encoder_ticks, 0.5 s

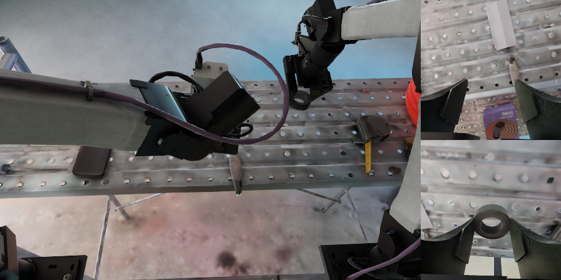R joints 7 121 86 -36 0 4, 433 -278 71, 33 3 -94, 5 -100 -2, 60. L joints -66 101 68 -22 -40 -42, 251 -8 155, 76 -14 -63, -19 -98 -2, 86. Camera -82 2 598, 58 -4 -81, -4 -100 1
2123,3419,3021,1642,2052,2094,60,1298,3196,2817,1799,1594,1573,86

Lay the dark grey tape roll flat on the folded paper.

2235,3434,3084,1605,2107,2212,18,1298,3196,2817,1799,1594,1573,87
